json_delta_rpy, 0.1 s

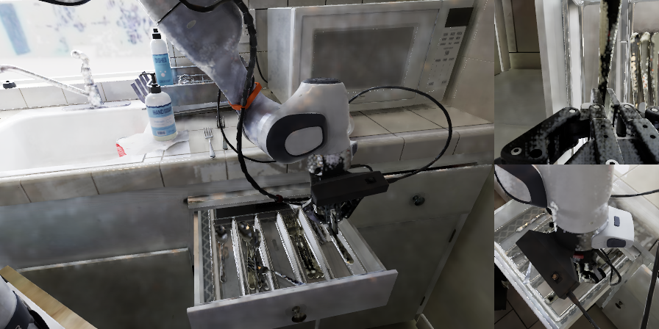R 514 -342 -145, 2 -17 -98, -55 82 -15, 10. Camera 13 -414 311, 75 44 -50, 48 -87 -4

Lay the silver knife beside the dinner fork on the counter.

{"arm": {"position": {"x": -13.8, "y": -10.8, "z": 11.7}, "rotation": {"roll": 0.2, "pitch": -0.2, "yaw": 0.2}, "grip": 0.00}}
